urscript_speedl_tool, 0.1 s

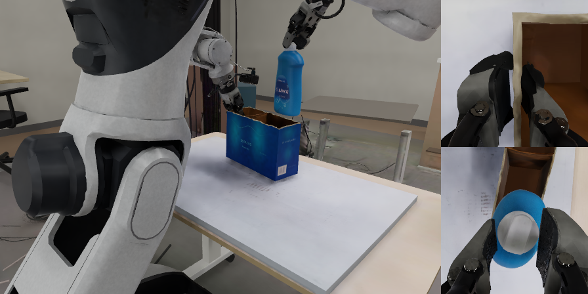R 187 24 914, -42 82 39, 68 0 73, 33. L 65 269 1095, 36 90 25, 57 0 -82, 3. Camera 416, 0 33 95, 100 0 0

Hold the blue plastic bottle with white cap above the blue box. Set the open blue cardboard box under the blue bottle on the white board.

speedl(in_tool([0.021, 0.073, 0.024, 0.12, 0.02, -0.12]), a=5) # right
rq_move(255) # right
speedl(in_tool([0.011, 0.059, -0.003, 0.12, 0.04, -0.25]), a=5) # left
rq_move(255) # left
